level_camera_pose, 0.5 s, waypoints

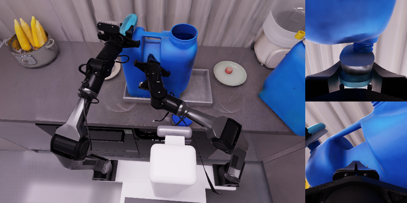R -14 539 552, -14 8 99, 85 53 8, 0. L -107 429 599, 31 1 95, -95 0 31, 40. Camera 857, -1 85 52, 100 1 0
R497635388486508599585553508000 L473607400531501595405500531040

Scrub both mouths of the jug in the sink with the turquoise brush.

R496639389489512599586551503000 L467610402526502597403500526000
